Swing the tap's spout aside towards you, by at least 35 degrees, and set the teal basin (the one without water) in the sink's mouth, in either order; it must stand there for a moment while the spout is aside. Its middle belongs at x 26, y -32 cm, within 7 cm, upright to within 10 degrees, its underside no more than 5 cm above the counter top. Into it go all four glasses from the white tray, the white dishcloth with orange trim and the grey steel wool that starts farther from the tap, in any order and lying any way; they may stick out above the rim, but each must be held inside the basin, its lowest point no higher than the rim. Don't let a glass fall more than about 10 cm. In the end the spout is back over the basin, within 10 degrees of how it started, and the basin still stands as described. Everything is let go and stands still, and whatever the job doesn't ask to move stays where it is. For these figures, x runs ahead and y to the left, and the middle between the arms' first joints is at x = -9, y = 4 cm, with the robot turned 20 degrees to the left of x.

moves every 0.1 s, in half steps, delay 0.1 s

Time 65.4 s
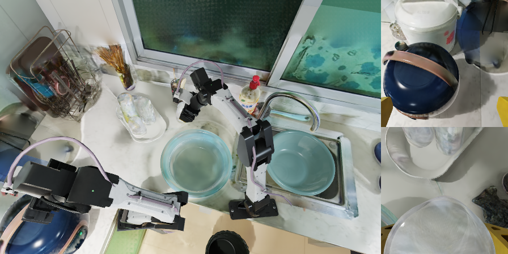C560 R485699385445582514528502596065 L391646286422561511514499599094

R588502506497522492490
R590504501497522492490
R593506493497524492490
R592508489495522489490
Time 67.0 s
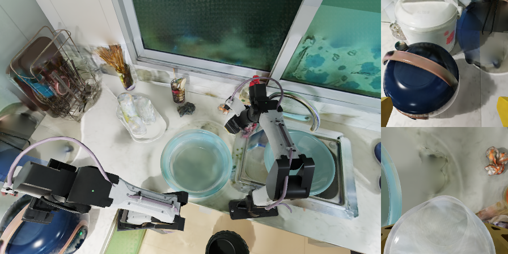C560 R539701371463587533569502573065 L391646286422561511514499599094

R573530449491520491490
R574532445489518493490
R572534443489518493490
R572534445491518493490
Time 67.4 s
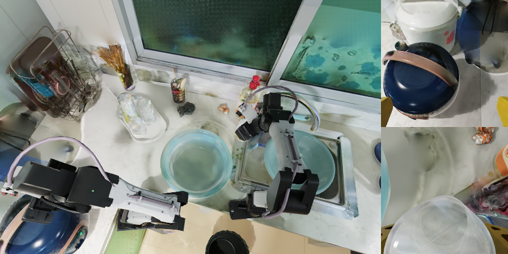C560 R551703363469588536577501563065 L391646286422561511514499599094

R570532442491516493490
R568532444488516495490
R568534444488514495490
R569536446488514495490
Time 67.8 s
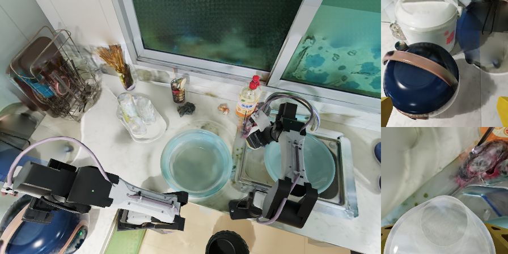C560 R563705355476589538585500553065 L391646286422561511514499599094

R565536446488514497490
R565538448488514499490
R565540448488514499490
R563540450488512501490
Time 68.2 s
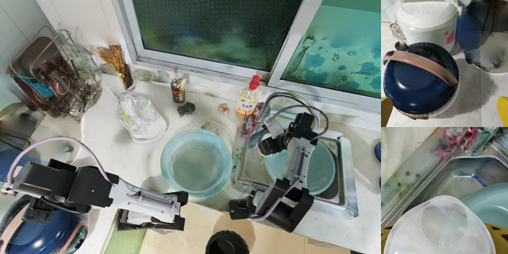C560 R576708348483590539590499543065 L391646286422561511514499599094

R561540452488510501490
R563544454486510503490
R559550455485510505490
R561552456485512507490
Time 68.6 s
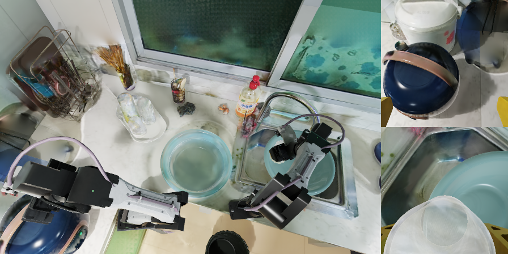C560 R589711341489591539594497533065 L391646286422561511514499599094

R564552458487514505490
R564550460487512505490
R562556462487512507490
R562558462487512507490
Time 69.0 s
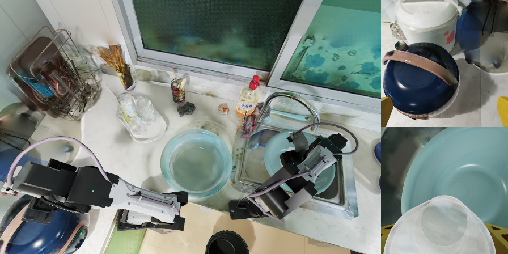C560 R600716336493592538597498523065 L391646286422561511514499599094

R562558464487512505490
R551566467487510505490
R545576472489508505490
R526590478489504507490
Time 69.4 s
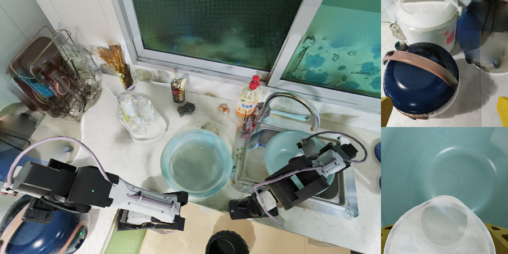C560 R612723332497593537599497515065 L391646286422561511514499599094

R504606478489502511490
R488608481489500513490
R484598482489500513490
R482580482489500513490
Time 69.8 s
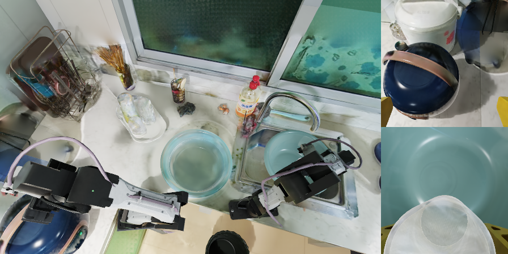C560 R617736331499593537599495513065 L391646286422561511514499599094

R482570482489500513490
R481564484489500513490
R481560484489500511490
R479556484489500511490
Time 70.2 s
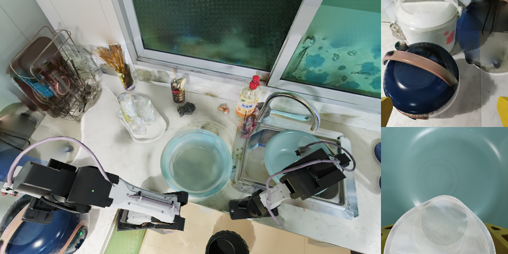C560 R617743331499593536599496513065 L391646286422561511514499599094

R477548484491500511490
R477546484491500511490
R475546484491500511490
R475548486491500513490
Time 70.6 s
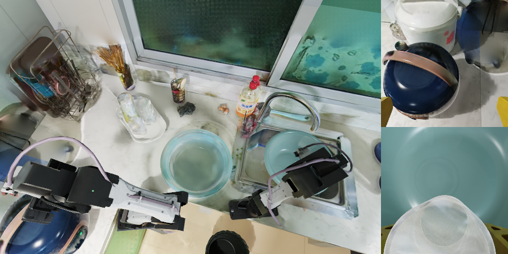C560 R618746331499593536599496513065 L391646286422561511514499599094

R475548486491500513490
R477542486491500513490
R475536486491500511490
R475532486491500511490
